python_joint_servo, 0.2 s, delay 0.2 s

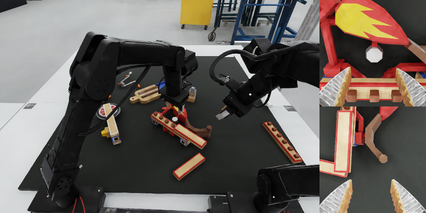R joints 14 63 56 -62 -17 -36, 218 -186 190, 27 35 -90, 79 -62 -1, 40. L joints -45 126 109 -65 -1 -4, 329 -33 104, 9 -9 -99, -64 -76 1, 48. Camera -195 -3 566, 75 4 -66, 4 -100 -1
right.servo_j([0.241, 1.102, 0.972, -1.074, -0.296, -0.637])
right.gripper.move(0.040)
left.servo_j([-0.782, 2.193, 1.895, -1.133, -0.010, -0.078])
left.gripper.move(0.048)

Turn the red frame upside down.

right.servo_j([0.239, 1.082, 0.956, -1.044, -0.307, -0.634])
right.gripper.move(0.039)
left.servo_j([-0.784, 2.227, 1.802, -1.008, -0.010, -0.080])
